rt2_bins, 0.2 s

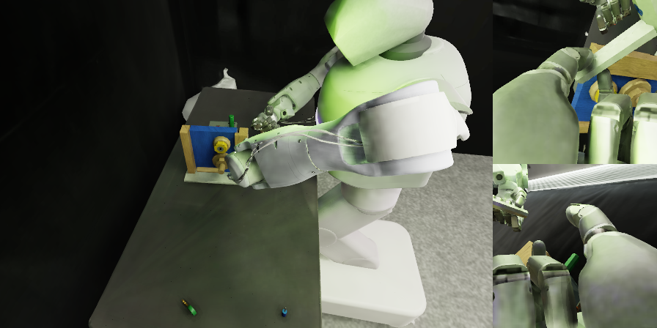R 339 -107 207, -13 73 67, -43 -65 63, 42, tips -54 -65 201, -52 -116 200, -29 -73 101, -9 -76 96, 11 -84 87. L 386 96 260, -38 -89 -25, 51 2 -86, 15, tips -42 84 192, -43 108 193, -23 80 98, -2 81 92, 15 86 84. Camera 364 727 826, 4 -70 -72, -100 -5 0

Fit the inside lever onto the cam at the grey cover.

0 124 132 129 134 134 132 141 128 128 128 128 128 128 128 128 128 128 128 128 128 128 128 126 119 132 119 130 130 255 128 128 128 128 128 128 128 128 128 128 128 128 128 128 128
